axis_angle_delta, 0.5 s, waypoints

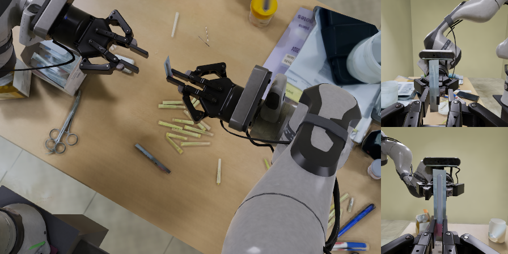R 458 116 283, -5 100 -2, 100 5 1, 12. L 443 189 319, 2 -100 -1, -100 -2 1, 31. Camera 240 -39 1095, 18 10 -98, 48 -87 0

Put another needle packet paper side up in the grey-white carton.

right position: -0.1 -0.2 0.7; rotation: 0.81 0.50 0.30 1.2; gripper: 0.0
left position: 1.2 -2.0 0.1; rotation: -0.16 -0.27 0.95 2.5; gripper: 3.2
